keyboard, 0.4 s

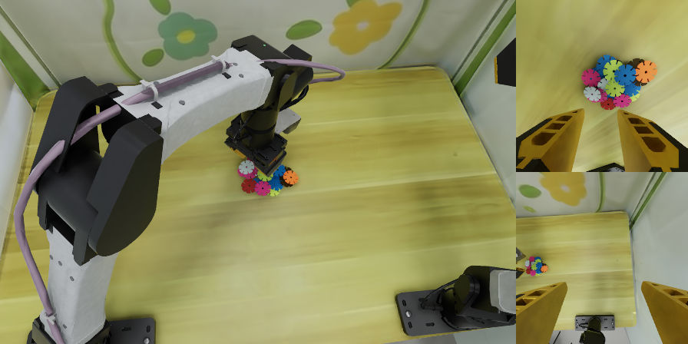R 399 323 323, -4 89 45, 100 0 9, 94. L 19 559 303, -2 100 -1, 77 1 -64, 42. Camera 621, 4 90 44, 100 -5 0

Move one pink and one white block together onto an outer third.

-
